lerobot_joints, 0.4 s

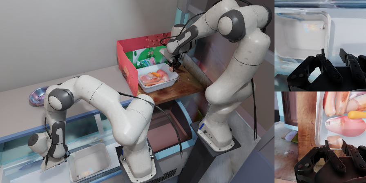R joints -1 0 7 -141 -5 142 87, 484 -214 623, 4 -4 -100, 98 17 3, 37. L joints 44 70 16 -99 -52 151 94, 239 713 225, 2 -16 -99, -8 98 -16, 44. Camera -427 391 1422, 67 -24 -70, -33 -94 0
{"right_j1.pos": -1.4, "right_j2.pos": -0.3, "right_j3.pos": 6.5, "right_j4.pos": -141.2, "right_j5.pos": -4.6, "right_j6.pos": 142.2, "right_j7.pos": 87.4, "right_grip.pos": 42, "left_j1.pos": 44.1, "left_j2.pos": 70.1, "left_j3.pos": 16.1, "left_j4.pos": -99.3, "left_j5.pos": -52.3, "left_j6.pos": 151.2, "left_j7.pos": 94.4, "left_grip.pos": 50}

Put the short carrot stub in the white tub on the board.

{"right_j1.pos": -2.9, "right_j2.pos": 3.2, "right_j3.pos": 5.2, "right_j4.pos": -136.3, "right_j5.pos": -0.9, "right_j6.pos": 138.6, "right_j7.pos": 94.2, "right_grip.pos": 0, "left_j1.pos": 44.0, "left_j2.pos": 70.1, "left_j3.pos": 16.1, "left_j4.pos": -99.3, "left_j5.pos": -52.3, "left_j6.pos": 151.2, "left_j7.pos": 94.4, "left_grip.pos": 51}
